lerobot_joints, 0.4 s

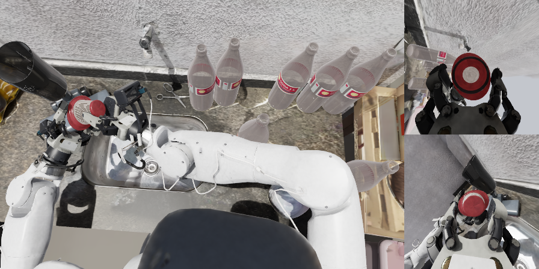R joints -162 97 151 -84 55 -6 -29, 402 318 261, 34 94 1, 74 -26 -62, 70. L joints 117 -60 -118 -119 -71 5 -29, 401 363 233, 91 -35 21, 0 49 87, 91. Camera 180 14 904, 29 4 -96, 15 -99 0
{"right_j1.pos": -161.6, "right_j2.pos": 96.9, "right_j3.pos": 151.0, "right_j4.pos": -84.1, "right_j5.pos": 55.0, "right_j6.pos": -6.3, "right_j7.pos": -29.0, "right_grip.pos": 58, "left_j1.pos": 117.1, "left_j2.pos": -59.9, "left_j3.pos": -118.1, "left_j4.pos": -118.7, "left_j5.pos": -70.6, "left_j6.pos": 5.0, "left_j7.pos": -29.4, "left_grip.pos": 76}

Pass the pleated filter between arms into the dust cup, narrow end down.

{"right_j1.pos": -160.6, "right_j2.pos": 94.4, "right_j3.pos": 150.4, "right_j4.pos": -88.3, "right_j5.pos": 54.5, "right_j6.pos": -6.2, "right_j7.pos": -30.5, "right_grip.pos": 62, "left_j1.pos": 117.3, "left_j2.pos": -59.2, "left_j3.pos": -119.7, "left_j4.pos": -117.2, "left_j5.pos": -70.9, "left_j6.pos": 5.3, "left_j7.pos": -31.1, "left_grip.pos": 58}
